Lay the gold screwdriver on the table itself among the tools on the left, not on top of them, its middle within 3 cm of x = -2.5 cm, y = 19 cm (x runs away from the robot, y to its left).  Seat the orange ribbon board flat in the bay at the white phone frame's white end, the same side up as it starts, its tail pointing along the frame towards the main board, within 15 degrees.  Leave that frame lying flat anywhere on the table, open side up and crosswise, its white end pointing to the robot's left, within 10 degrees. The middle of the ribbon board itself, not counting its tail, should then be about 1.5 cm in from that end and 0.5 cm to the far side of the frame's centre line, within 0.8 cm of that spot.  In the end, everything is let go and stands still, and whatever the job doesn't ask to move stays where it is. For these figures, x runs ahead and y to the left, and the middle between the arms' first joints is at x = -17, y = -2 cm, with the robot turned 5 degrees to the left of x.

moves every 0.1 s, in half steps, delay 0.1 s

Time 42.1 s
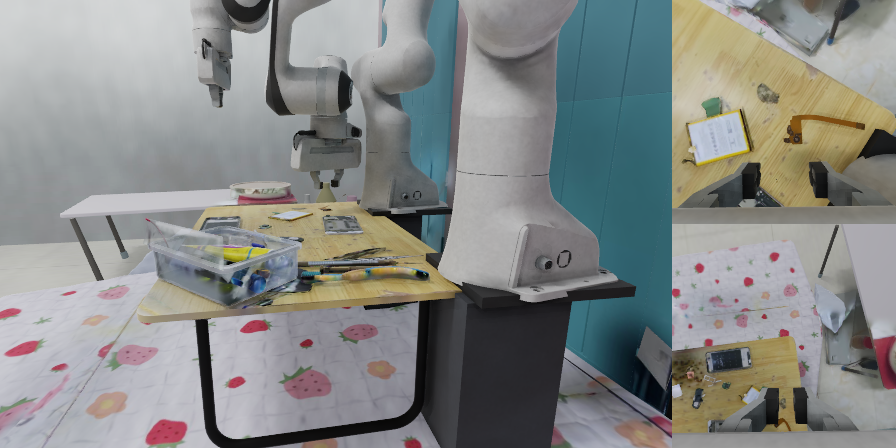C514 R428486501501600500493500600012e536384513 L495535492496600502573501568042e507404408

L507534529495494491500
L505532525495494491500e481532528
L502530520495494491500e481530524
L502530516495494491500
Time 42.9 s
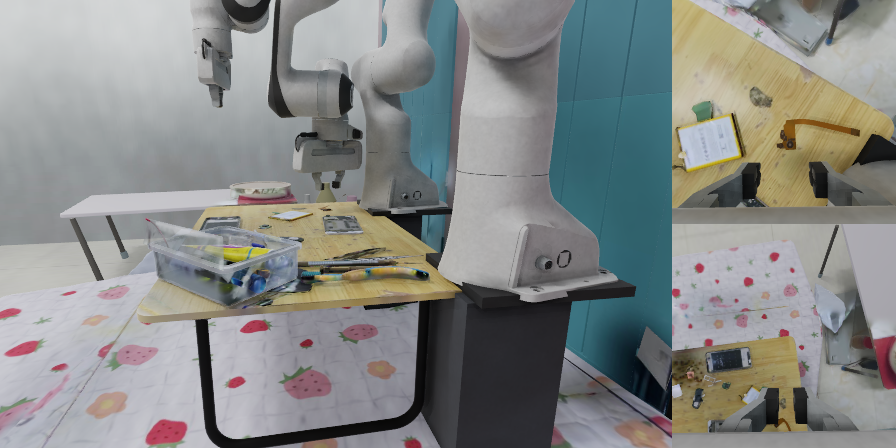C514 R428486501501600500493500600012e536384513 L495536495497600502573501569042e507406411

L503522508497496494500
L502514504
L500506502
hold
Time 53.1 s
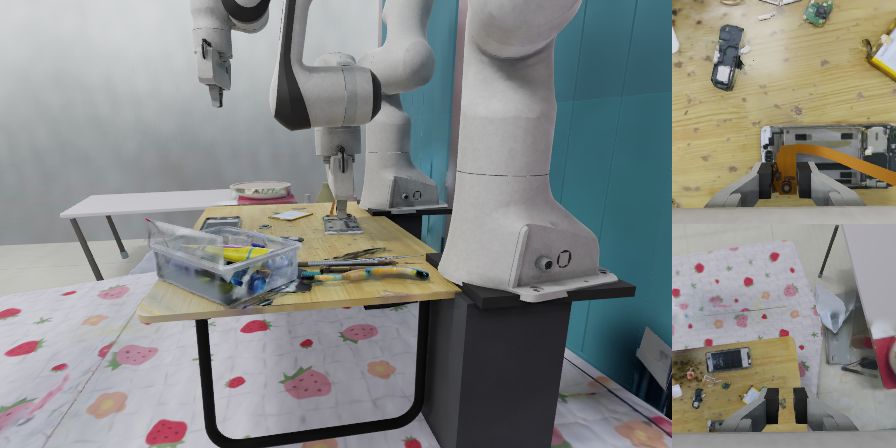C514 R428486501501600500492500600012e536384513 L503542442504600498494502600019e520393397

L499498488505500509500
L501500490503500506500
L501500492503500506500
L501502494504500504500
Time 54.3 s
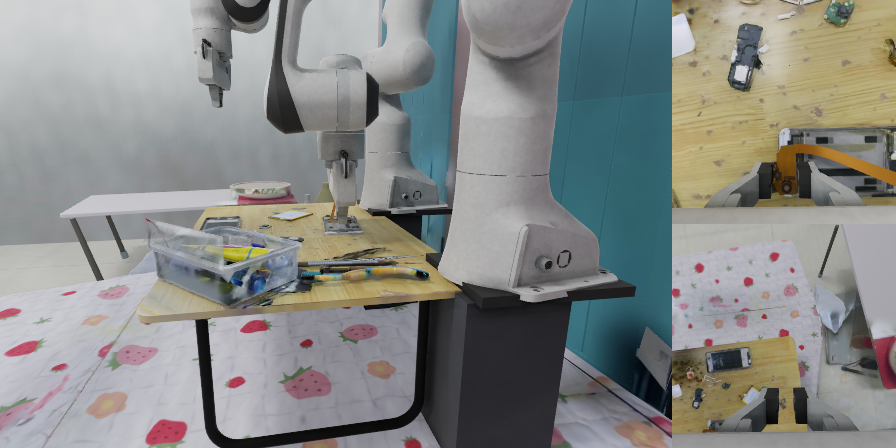C514 R428486501501600500492500600012e536384513 L503544437501600499494501600019e520393398

L501500506
L499500506
L498500504
L496500502
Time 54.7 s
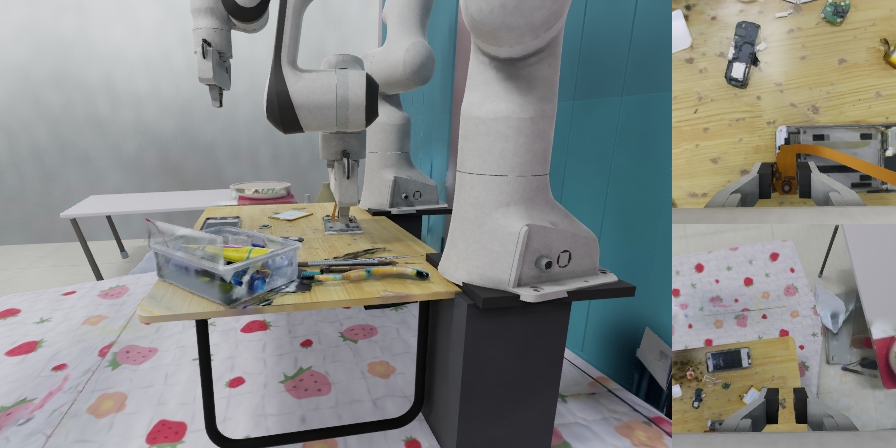C514 R428486501501600500492500600012e536384513 L503543438500600500493500600019e519393398

L496500502
L496500502
L496500502
L496502502
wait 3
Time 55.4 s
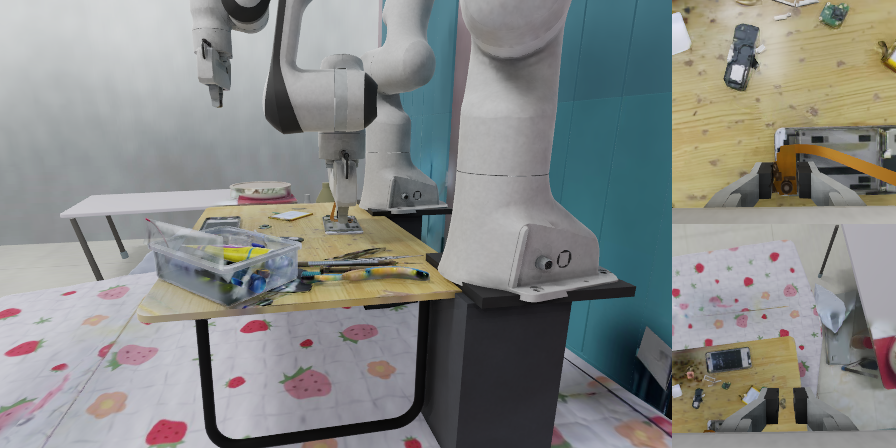C514 R428486501501600500492500600012e536384513 L503543438500600500493500600019e519393398

hold
hold
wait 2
L498506502
L498512504500502500500
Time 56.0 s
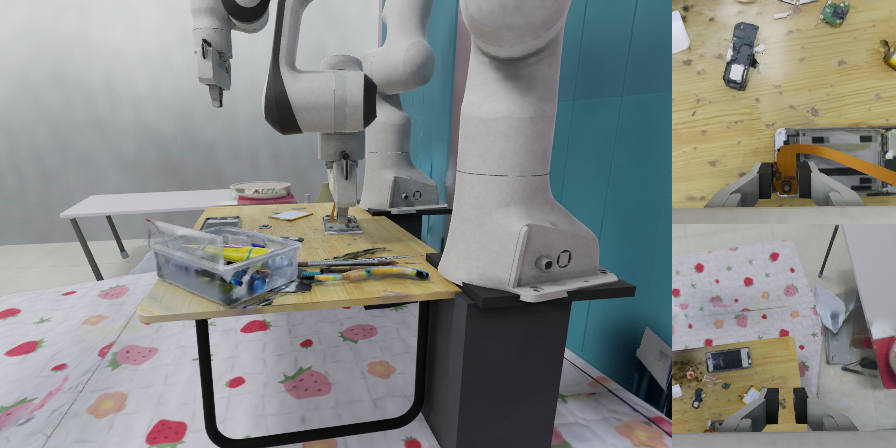C514 R428486501501600500492500600012e536384513 L503544438500600500493500600019e519394399

L497516506
L497518508
L499516508
L499514506
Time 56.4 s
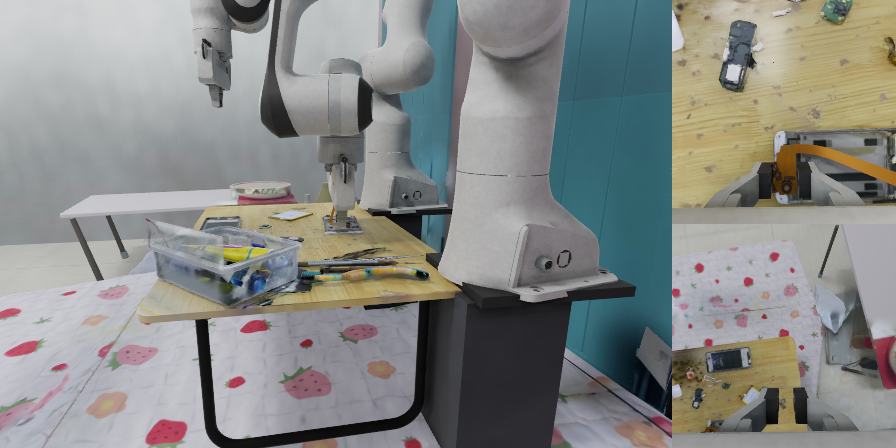C514 R428486501501600500492500600012e536384513 L502546438500600500494500600019e517395400

L500512504
L500508504
L500508504
L500506504
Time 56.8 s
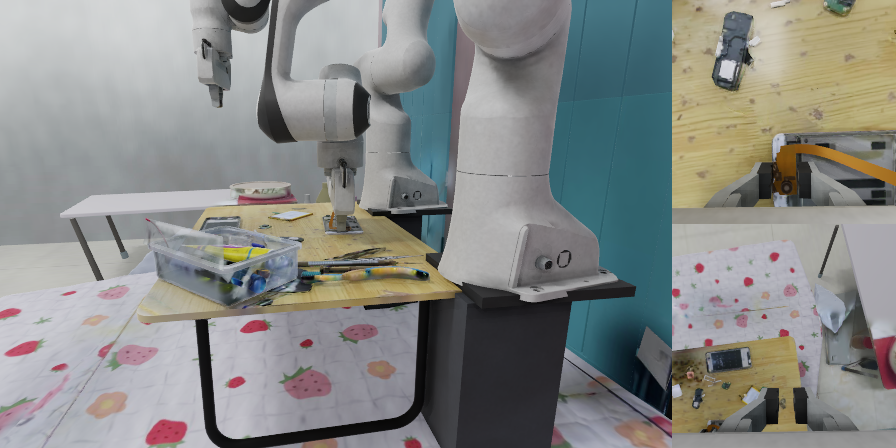C514 R428486501501600500492500600012e536384513 L502547439500600500494500600019e516396402

L500504504
L502502504
L501500506
L501500506
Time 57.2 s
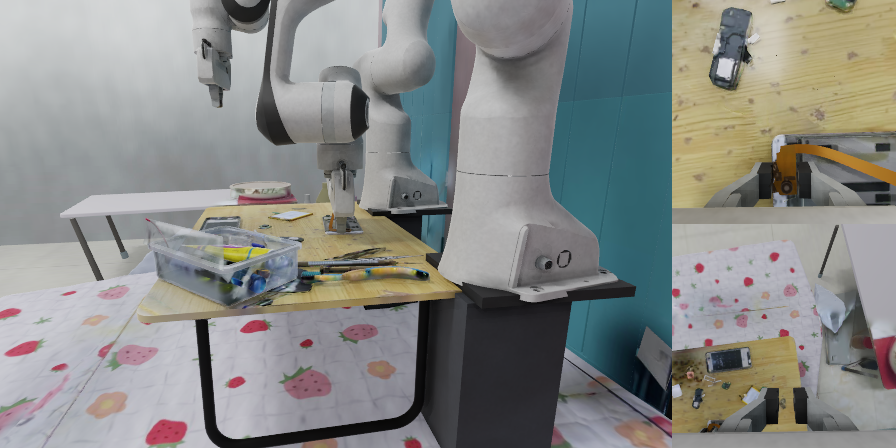C514 R428486501501600500492500600012e536384513 L502548439500600500494501600019e515397403

L500500504
hold
hold
hold
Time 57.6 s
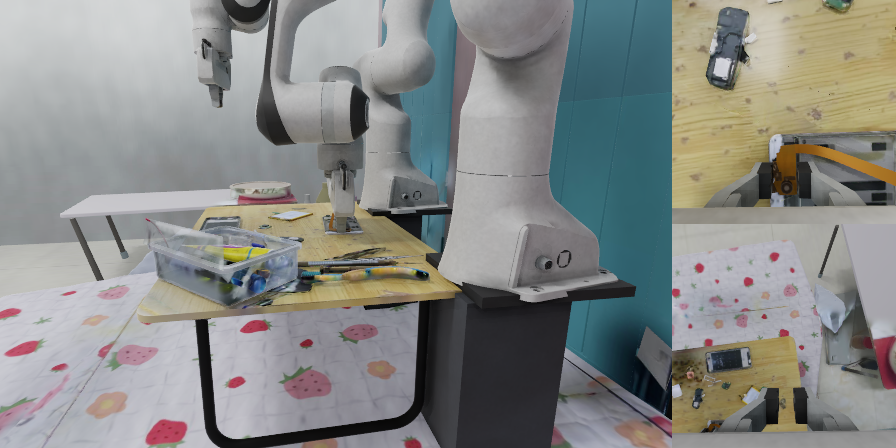C514 R428486501501600500492500600012e536384513 L502548439500600500494500600019e515397404

hold
L500500500500502500514
L500500500500502500513
L500500500500500500508
hold
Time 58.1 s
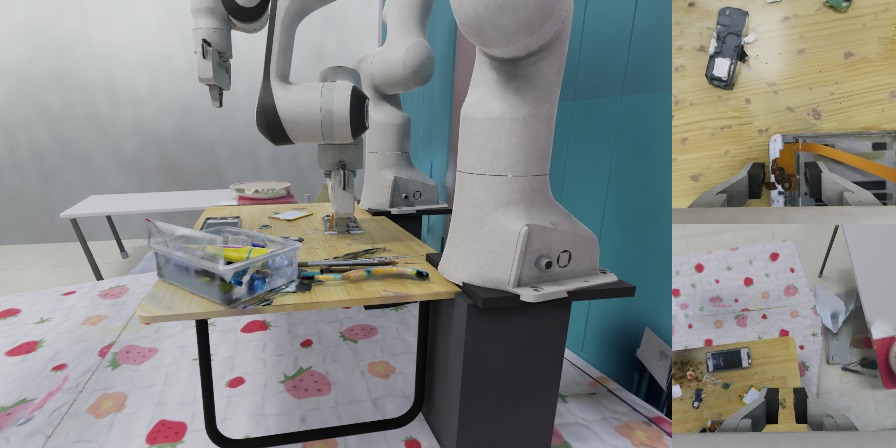C514 R428486501501600500492500600012e536384513 L502548439500600500495500600033e515397404

hold
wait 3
L500488500
L500476500
L498450502
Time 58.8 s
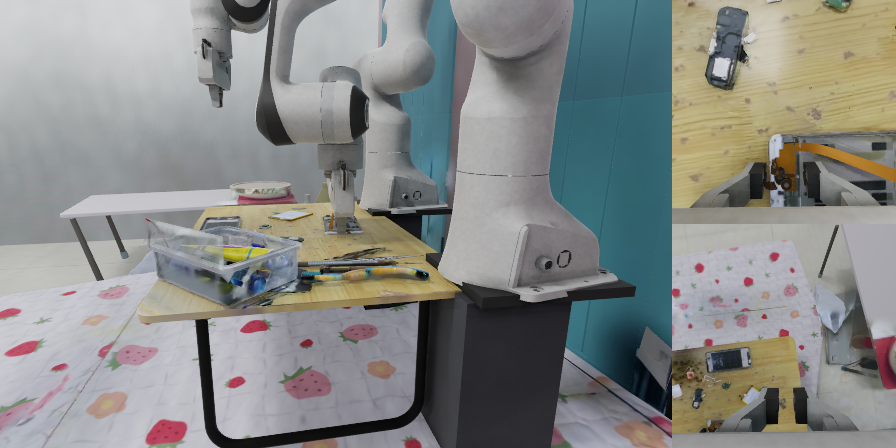C514 R428486501501600500492500600012e536384513 L502548439501600500495500600031e515397403

L496426498
L493402487496502504500
L495388471493502507500
L499412456491504509500e673432467
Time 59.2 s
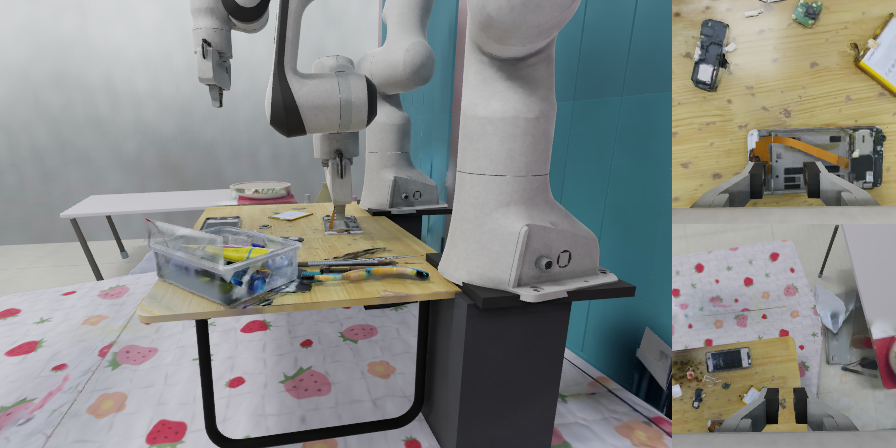C514 R428486501501600500492500600012e536384513 L501541446504600505493495600031e518394397

L502440444487504511500e646450486
L507466442487504511500
L508482451487502509500
L505490456489500505500
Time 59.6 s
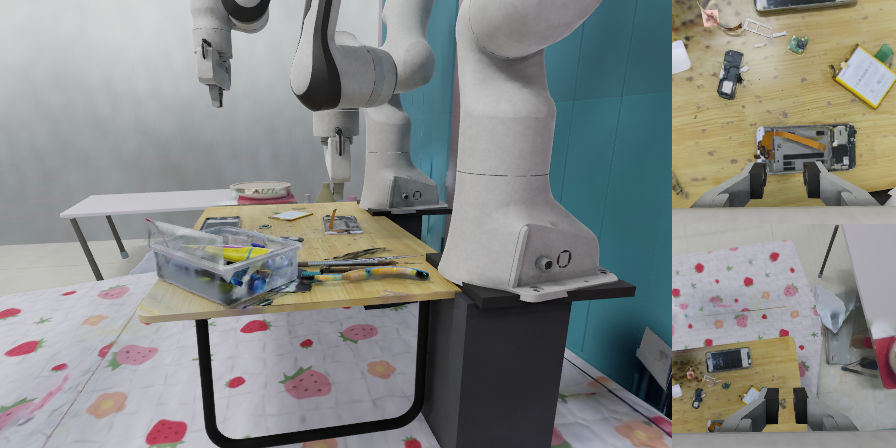C514 R428486501501600500492500600012e536384513 L501533445501600504495496600031e532388393

L504494460490500501500
L504496462492500501500
L500494468492500503500
L497492475495500506500
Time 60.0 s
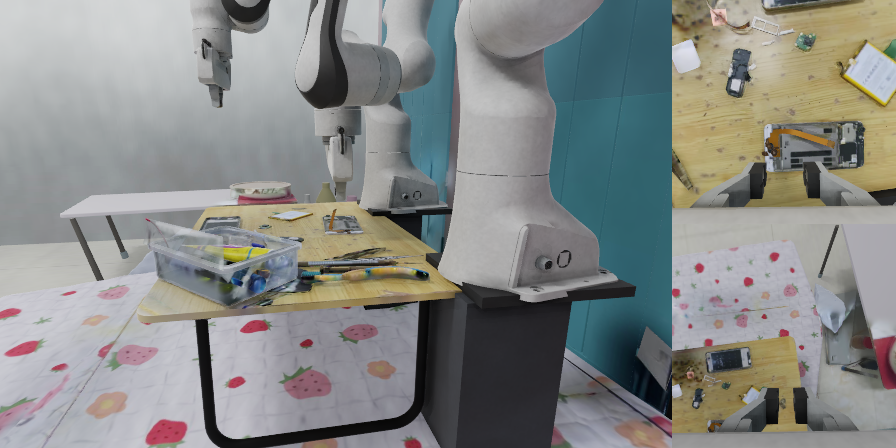C514 R428486501501600500492500600012e536384513 L502533442502600502495498600031e535387393

L495492487
L496494496
hold
hold
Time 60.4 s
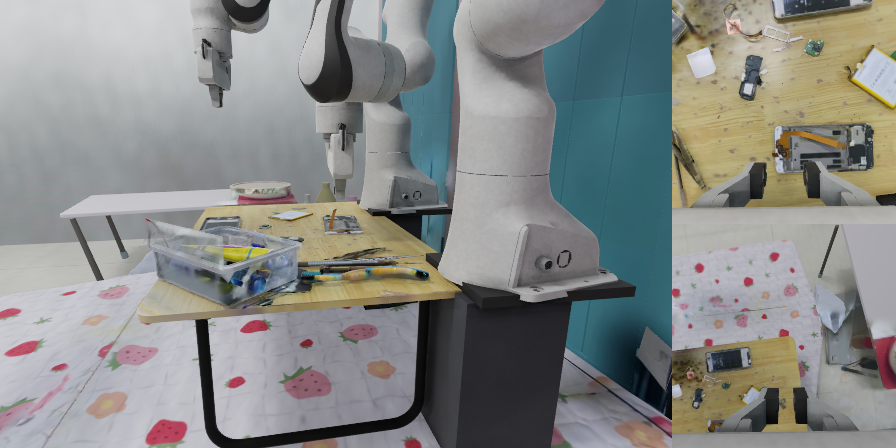C514 R428486501501600500492500600012e536384513 L501532440499600500495500600031e538386393

L502502504
L502502504
L501502506
L501502506
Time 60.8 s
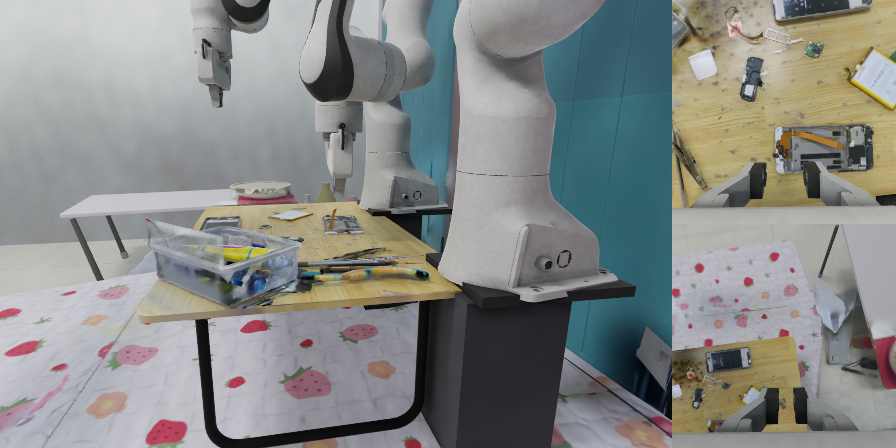C514 R428486501501600500492500600012e536384513 L501532439499600500495500600031e539386393

L501502506
L501502506
L501502506
L501502506
L501502506
L501502506
L502502504
L502502504
L502504504
L502504504
L502504502
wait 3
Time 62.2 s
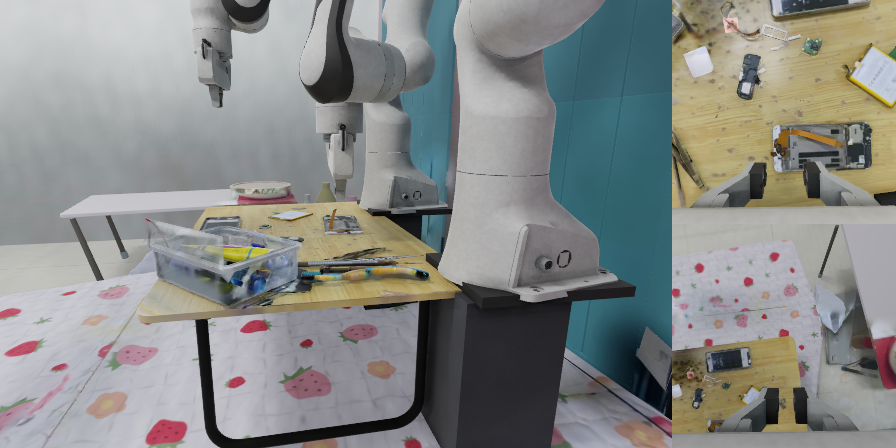C514 R428486501501600500492500600012e536384513 L502532440500600500495500600031e538386393

done
